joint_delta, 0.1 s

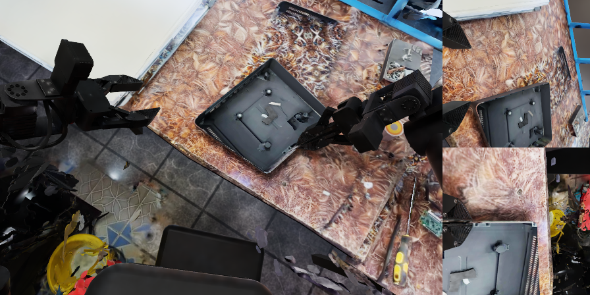R joints -60 -52 62 -79 -14 -39 87, 415 -179 32, -23 53 -82, 57 75 32, 4. L joints -35 97 -32 -139 94 36 2, 409 193 129, 53 -52 -67, -70 -71 0, 71. Camera 180 -21 684, 27 6 -96, 21 -98 0

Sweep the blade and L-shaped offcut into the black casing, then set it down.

R500497501497504501500524
